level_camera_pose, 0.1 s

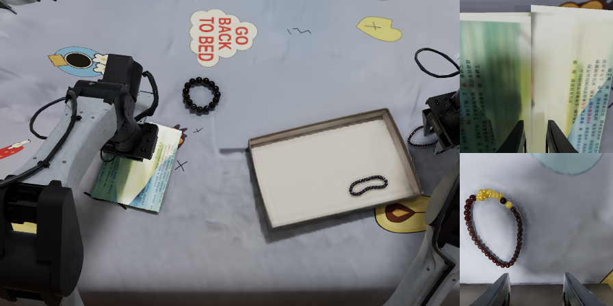R 404 782 395, -2 100 -2, 28 -2 -96, 38. L -179 800 379, 2 99 14, 98 0 -19, 17. Camera 873, 0 91 43, 100 0 0
R601696349498600498528498404038 L455700345502599514598500481017

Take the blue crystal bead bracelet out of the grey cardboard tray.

R591690344499600499528499404039
